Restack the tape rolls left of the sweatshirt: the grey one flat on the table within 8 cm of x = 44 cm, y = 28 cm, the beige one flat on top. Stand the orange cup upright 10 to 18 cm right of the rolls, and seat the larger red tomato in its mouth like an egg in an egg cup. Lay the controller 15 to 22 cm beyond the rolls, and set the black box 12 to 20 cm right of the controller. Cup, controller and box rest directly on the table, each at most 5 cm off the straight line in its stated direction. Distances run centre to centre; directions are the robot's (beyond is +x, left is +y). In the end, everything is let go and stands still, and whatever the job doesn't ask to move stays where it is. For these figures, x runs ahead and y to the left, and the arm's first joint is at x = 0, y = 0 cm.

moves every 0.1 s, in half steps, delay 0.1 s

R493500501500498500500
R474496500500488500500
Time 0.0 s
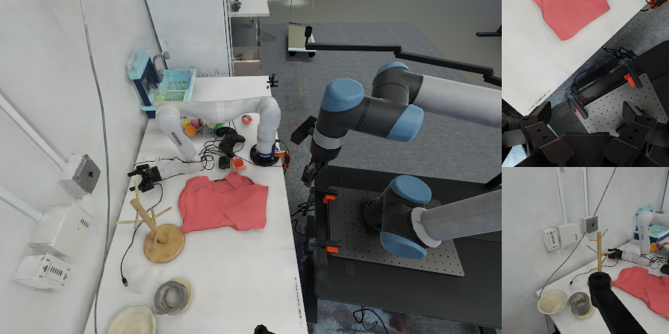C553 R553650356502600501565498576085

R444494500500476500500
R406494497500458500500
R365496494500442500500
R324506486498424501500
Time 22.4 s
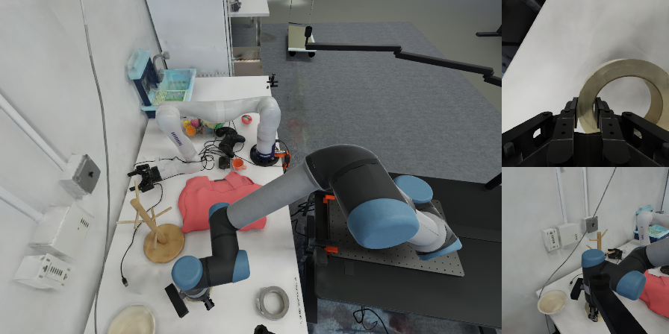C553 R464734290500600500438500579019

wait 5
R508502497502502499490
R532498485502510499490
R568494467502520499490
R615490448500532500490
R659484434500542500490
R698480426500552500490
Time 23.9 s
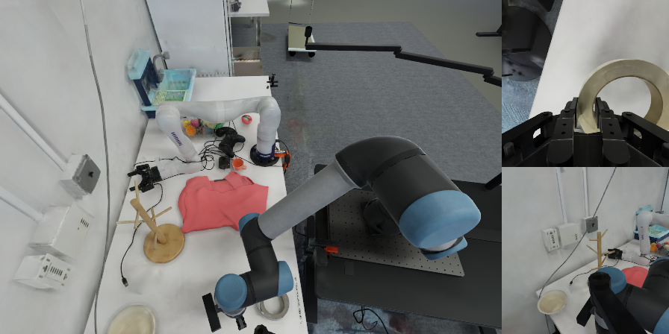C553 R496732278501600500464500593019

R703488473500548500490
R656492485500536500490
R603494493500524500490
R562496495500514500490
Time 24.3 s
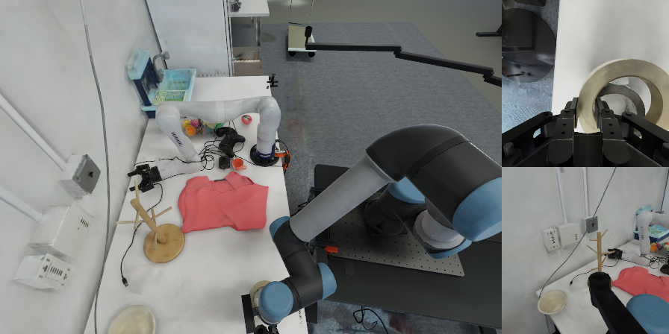C553 R520731275501600500484500599019

R533496497500508500490
R517496499
R510496500
R506496501
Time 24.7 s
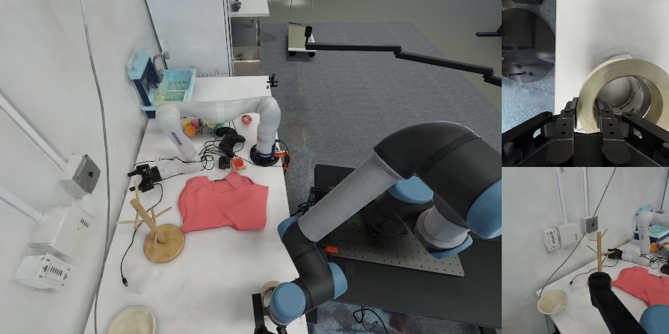C553 R526731274501600500489500599019

R504498499
hold
hold
hold
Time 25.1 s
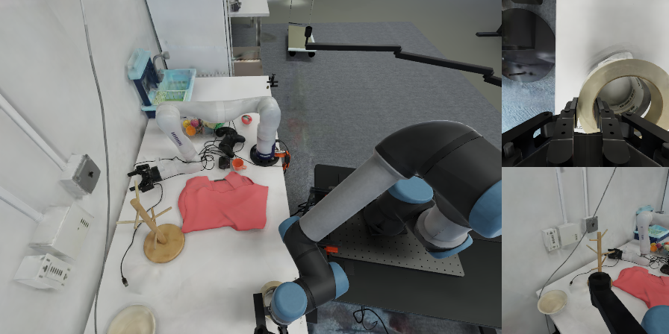C553 R526730274501600500489500599019

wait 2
R498512501
R498524501
R498530501
R500532500
R501530502
R501522502
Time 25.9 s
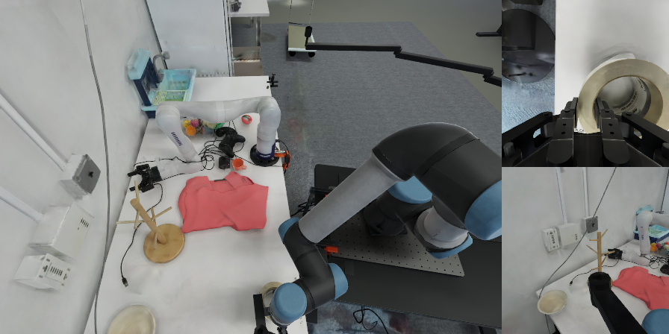C553 R526733274500600500489500599019

R501516502
R501512502500500500525
R501510502500500500525
R501510502500500500525
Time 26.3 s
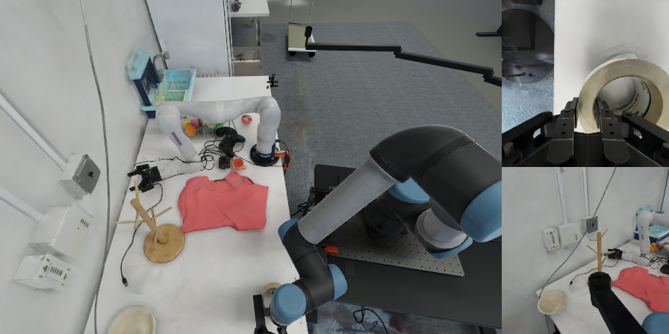C553 R526734274500600500489500599019

R501508502500500500525
R501490502500500500540
R501472502500500500540
R490444539502510506540
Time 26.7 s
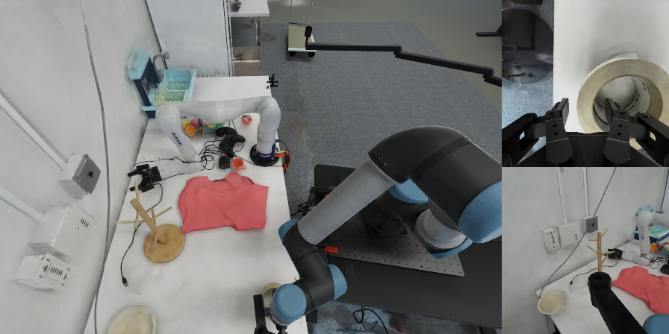C553 R526735274500600500489500599044

R478420578504520512540
R466402613506530518528
R461392638507538522513
R468414612506530518500
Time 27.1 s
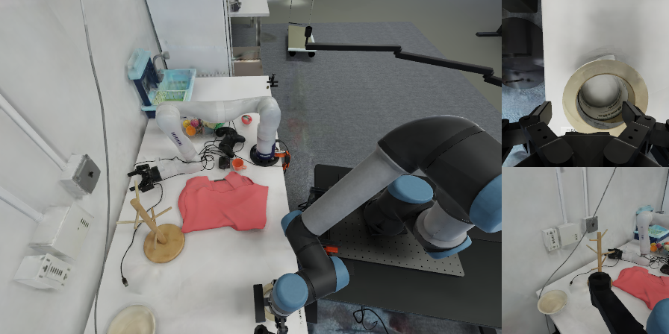C553 R524727281496600501495498600084

R477438581505522513500
R486462547503512508500
R491476525501506504500
R494486512
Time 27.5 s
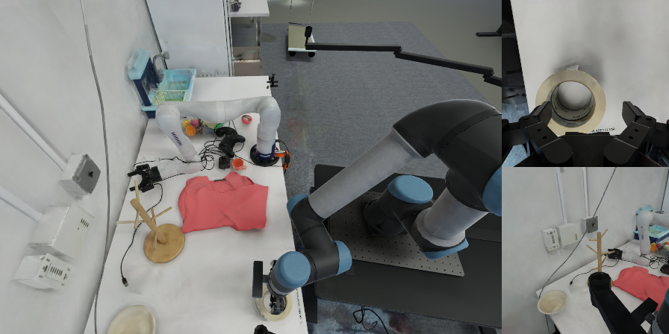C553 R521720292491599504506496600084

R498490507
R498492504
R500496500
R500498500
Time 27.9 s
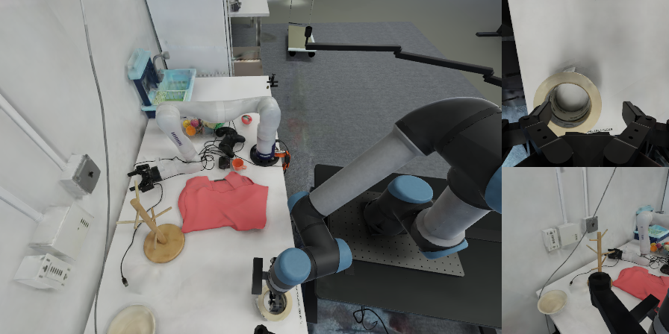C553 R521718293490599504507496600084

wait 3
R491504507500502500500
R466508534498508504500
R428516577499514508500
R386524633497524515500
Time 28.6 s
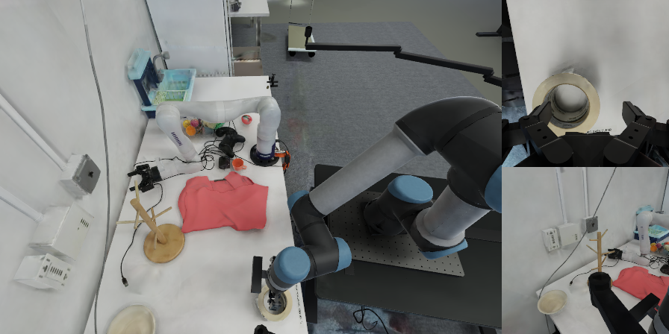C553 R520718295489599504508496600084

R348534695498534520500
R371528670498528517500
R359534722499534521500
R358538776500540526500
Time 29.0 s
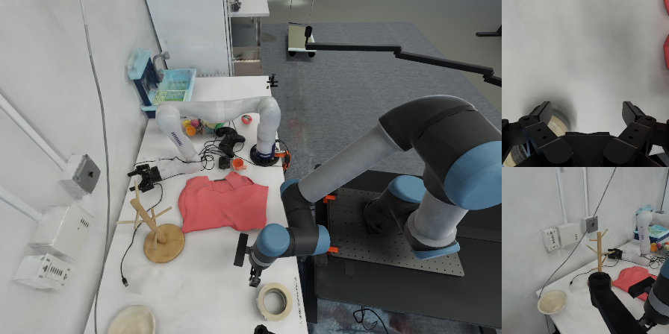C553 R505721313484599505519498598084

R387532731500532520500
R391536789504540525500
R425528719504530518500
R434532778506536521500
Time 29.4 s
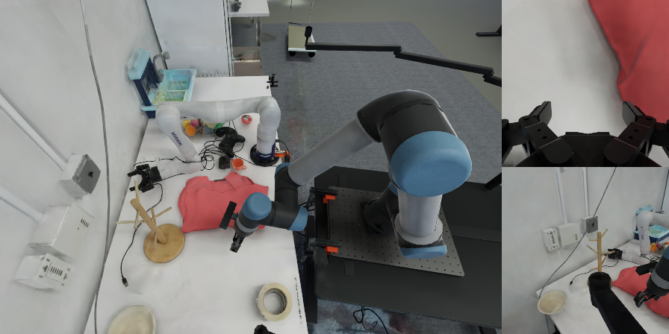C553 R490725343476597508533500594084

R455526715505528516500
R465530776509534521500
R480524714507526515500
R495530769510532520500
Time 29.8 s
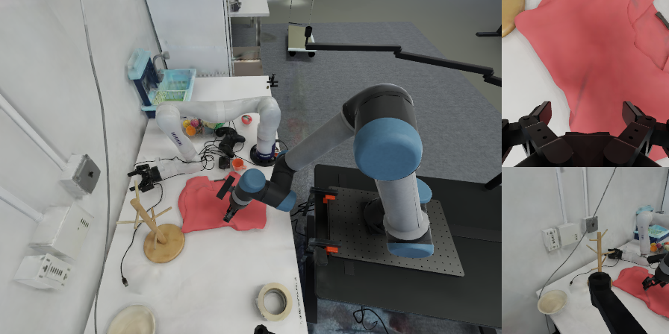C553 R484729372470594514546501589084

R502522707508524514500
R519526752512530516500
R540528774514534517500
R537524722511528514500
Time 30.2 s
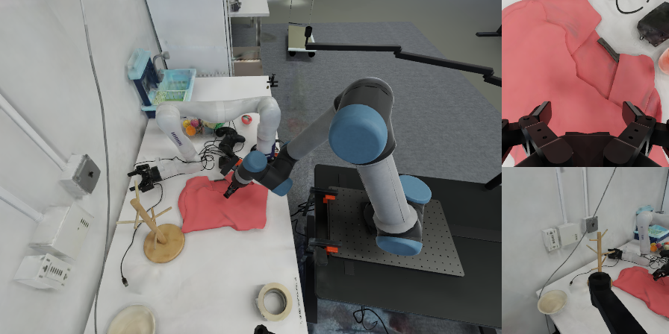C553 R484731400466591522556501583084

R551524724513528513500
R555522696511524511500
R549518660511520507500
R536512611507514505500
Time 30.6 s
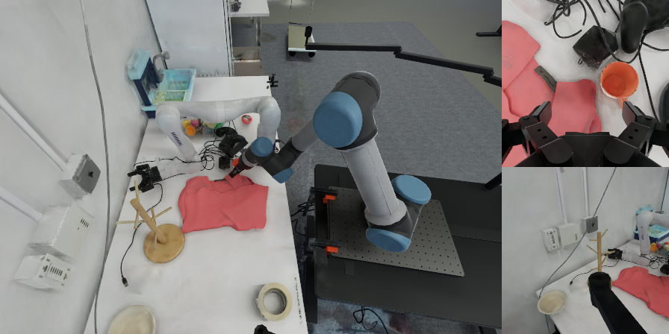C553 R490734428464588530565501576084

R522508570505508503500
R511506537
R505504519
R500502510
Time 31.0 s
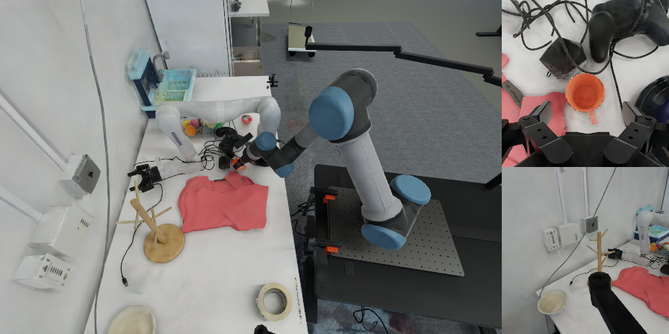C553 R493735438464587534569500573084

R499502506
R498502504
hold
hold
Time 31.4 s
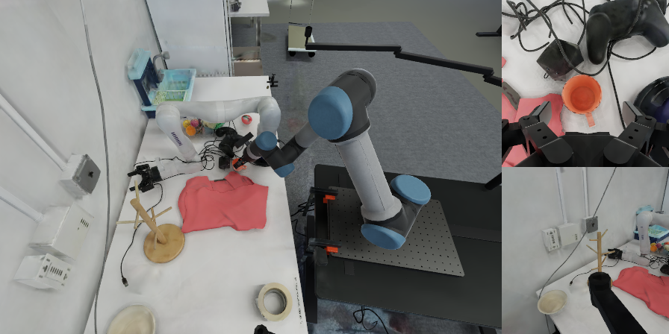C553 R494735439464587535569500573084

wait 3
R493508501
R484518502
R478526504
R477528506
R476532509
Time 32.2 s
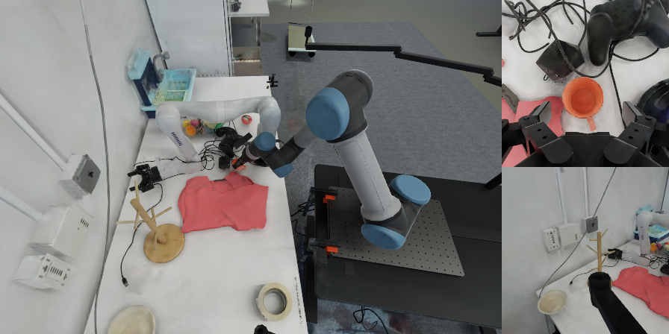C553 R492737440464587534569500573084

R477536510
R479538512
R483532511
R486526508
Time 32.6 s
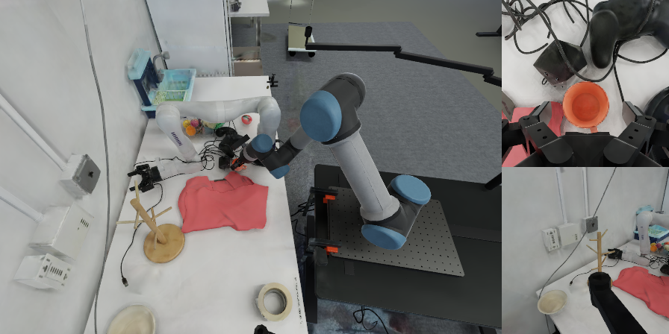C553 R490741441464587534569500573084

R491522507
R494514505
R496510501
R497506500500500500460
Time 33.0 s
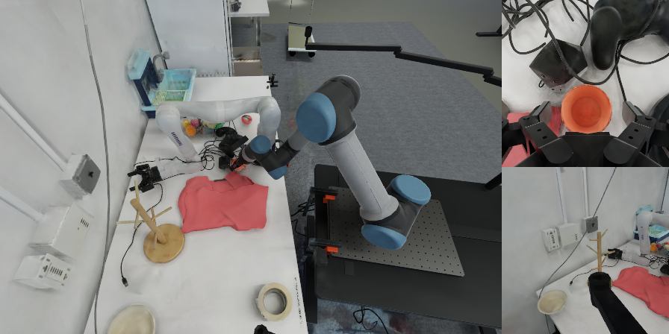C553 R488744442464587534569500573084

R497504500500500500460
R499502498500500500460
hold
R499502498500500500460
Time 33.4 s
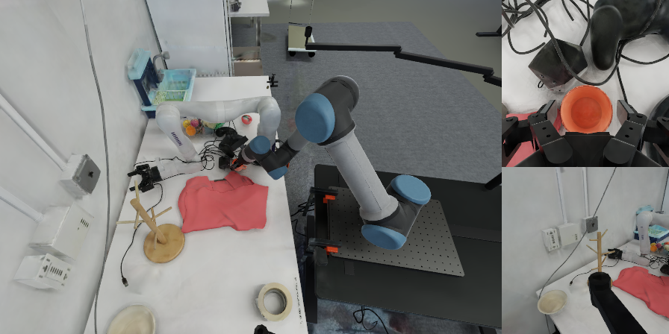C553 R488745442464587534569500573064

R499500498500500500460
R501480492500500500460
R503460485500500500460
R518434448500518500460
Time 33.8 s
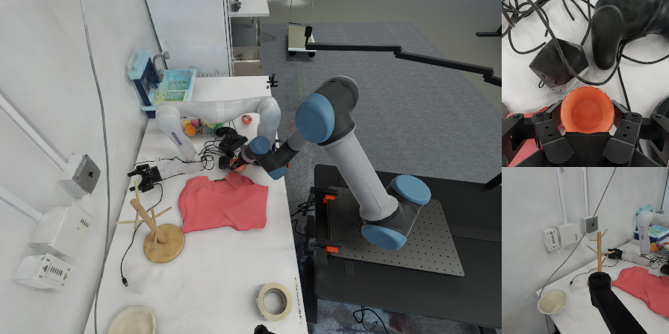C553 R488744442464587534569500573052

R533412413500534500460
R547398382500550500490
R557388362500560500490
R545412389500548500490
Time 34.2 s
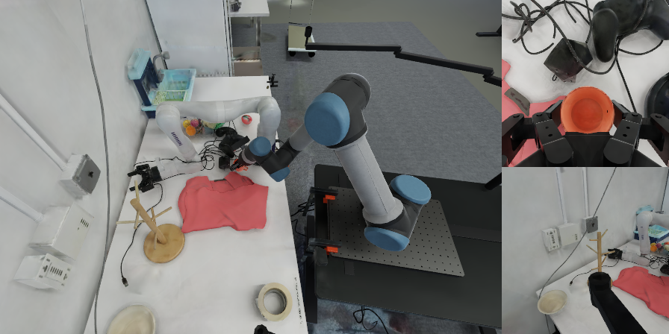C553 R490735433468587538577500564052

R535438422500534500490
R521462456500520500490
R513480477500510500490
R507490489
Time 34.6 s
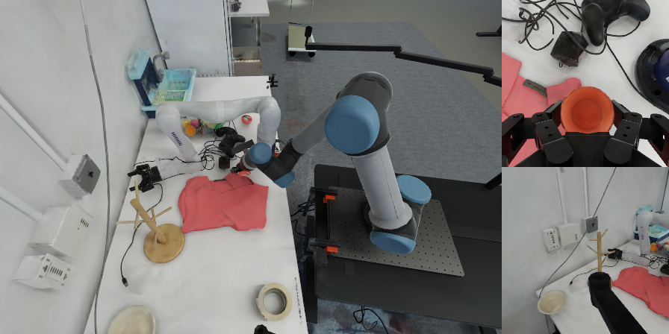C553 R494727423474587543586500551052

R505494493
R503496498
hold
hold
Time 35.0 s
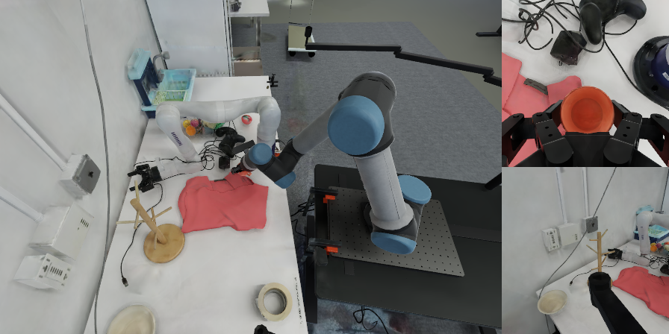C553 R495726421475587543587500549052

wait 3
R499504488
R495510455497500500490
R492518405496502498490
R492528344493504498490
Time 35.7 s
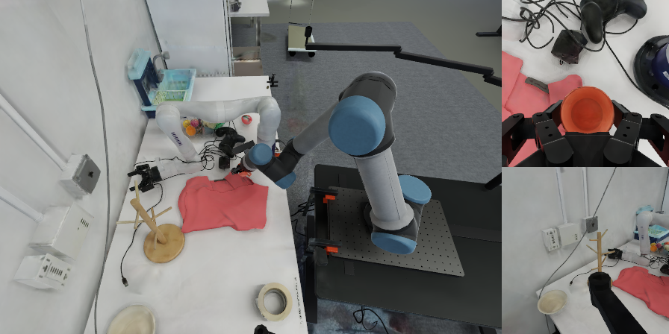C553 R495726420475587543587500550052

R499536285492506496490
R513542235492506496490
R516534284495504497490
R534534262496504498490
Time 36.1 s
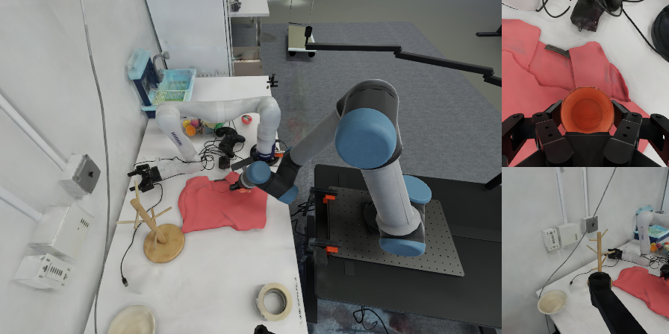C553 R494729401477588541588501548052

R556536248499504498490
R550528298
R571528279502504499490
R588528276504504499490
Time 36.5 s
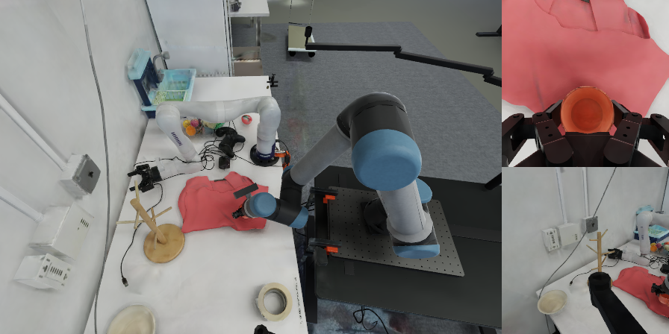C553 R499734369479589540588500547052

R608528268506504501490
R592520319506504501490
R597518332507502502490
R596514353507502505490
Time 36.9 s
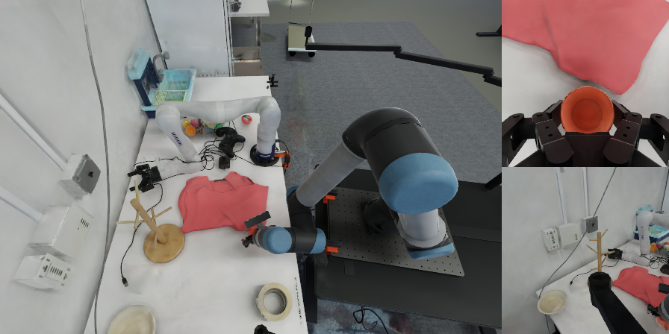C553 R510737343480589542589499545052

R591512373507500505490
R575510401505500503490
R552506434
R532504463
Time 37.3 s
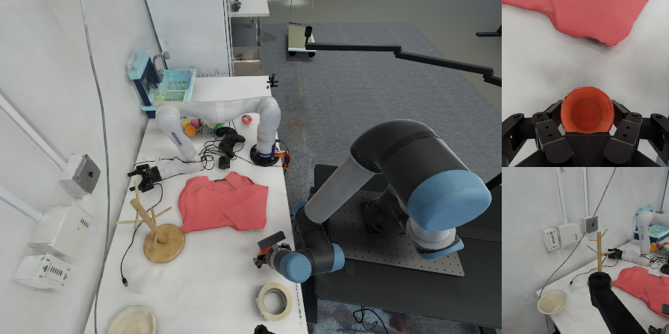C553 R519739329478587544589500545052

R518502481
R508500491
R505500496
hold
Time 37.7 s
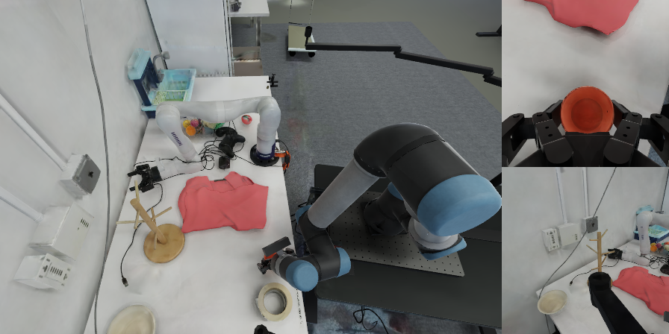C553 R523739324478587545589499545052

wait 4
R500512500
R500524500
R500530500
R500530500
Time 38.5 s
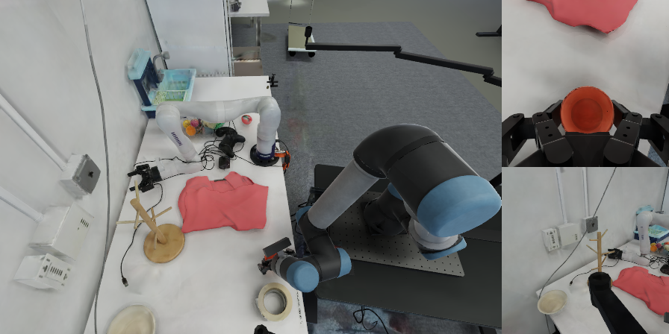C553 R524740324478587545589500545052

R500528500
R497520500
R497514500
R497510500500500500525
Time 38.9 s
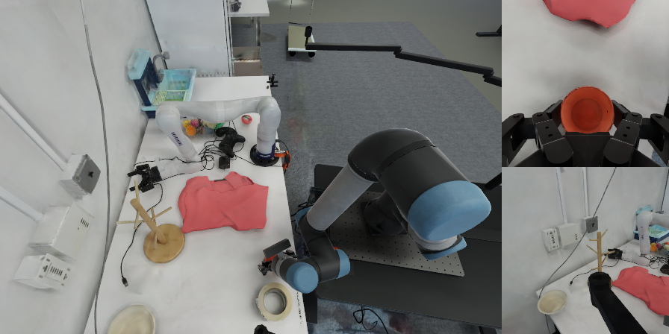C553 R524743324478587545589499545052

R497508500500500500525
R497506500500500500525
R497504500500500500525
R497486500498500501530
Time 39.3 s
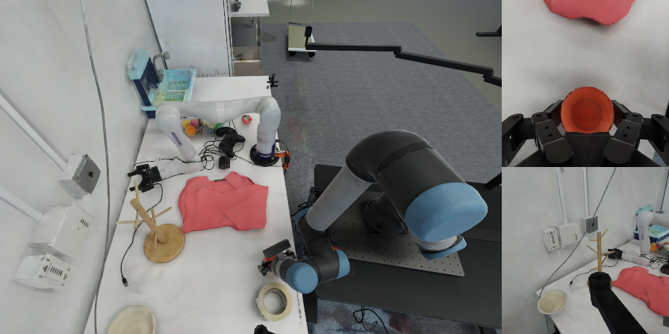C553 R524744324478587545589499545062

R497470500498500501515
R487424513500500500508
R478384527500500500508
R480394526
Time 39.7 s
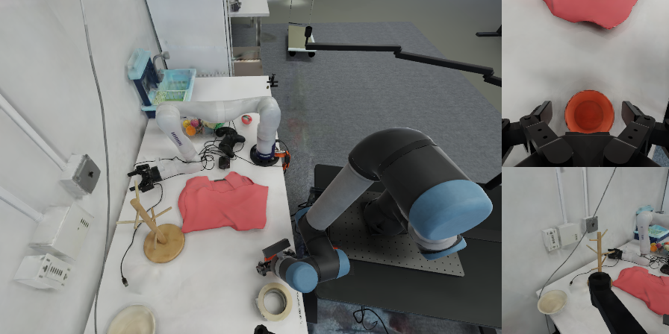C553 R523741324478587545589500545084

R484418522
R491448515
R496472508
R498484504
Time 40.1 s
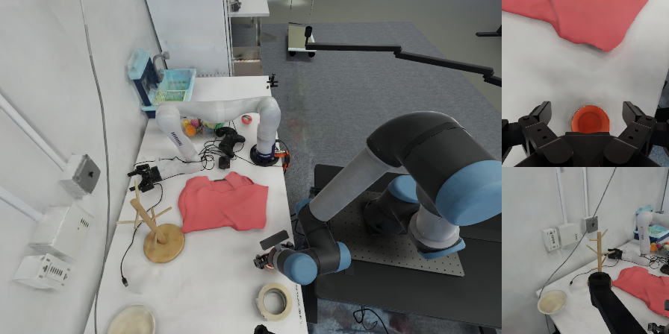C553 R521731327478587545589500545085

R500490503
R500494503
hold
hold
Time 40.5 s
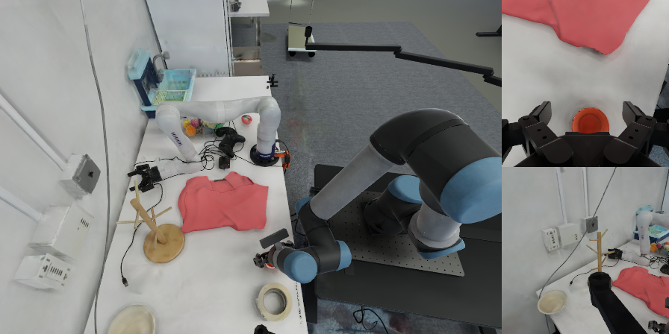C553 R521729327478587545589500545085

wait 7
R487502510500502500500
R445504540500508500500
R389504592501516502500
R328506663501526502500
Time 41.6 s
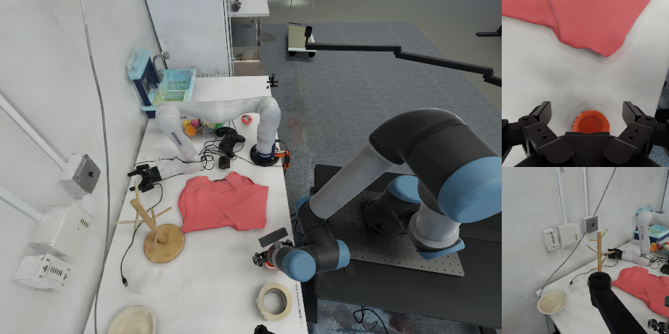C553 R519729329478587545590500544085

R348504647501522502500
R319508713501528502500
R366506669501522502500
R344508742503528500500
